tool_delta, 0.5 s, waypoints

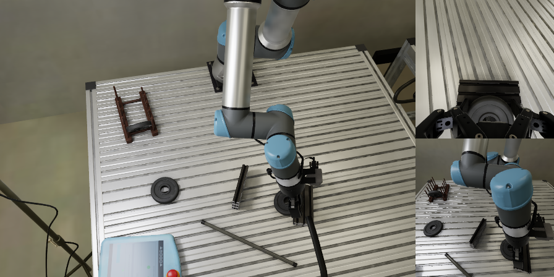R 281 1097 477, 34 94 -5, -13 0 -99, 85. Camera 1126, 0 84 55, 100 0 0

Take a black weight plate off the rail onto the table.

R511499472500499499492
